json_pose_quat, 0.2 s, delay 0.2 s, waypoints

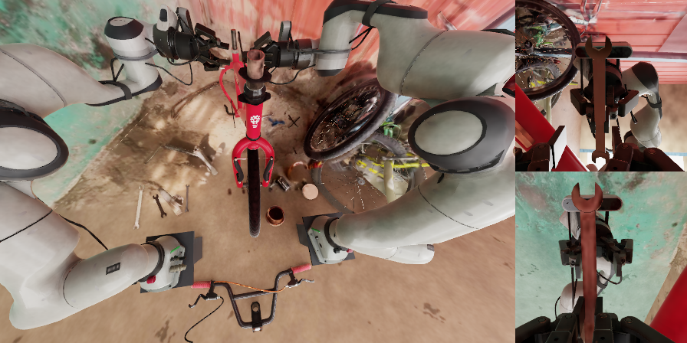R 643 -53 745, -4 100 -2, 1 -2 -100, 14. L 669 12 738, -22 -98 -5, 0 -5 100, 50. Camera 102 -11 1106, 30 -9 -95, -12 -99 6
{"right": {"position": [0.643, -0.053, 0.745], "rotation": [0.699, -0.714, -0.016, 0.012], "gripper": 0.014}, "left": {"position": [0.669, 0.012, 0.738], "rotation": [0.684, 0.721, -0.076, -0.077], "gripper": 0.050}}

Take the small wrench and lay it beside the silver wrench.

{"right": {"position": [0.647, -0.047, 0.755], "rotation": [0.707, -0.707, 0.000, 0.003], "gripper": 0.000}, "left": {"position": [0.689, 0.011, 0.749], "rotation": [0.702, 0.707, -0.061, -0.065], "gripper": 0.049}}
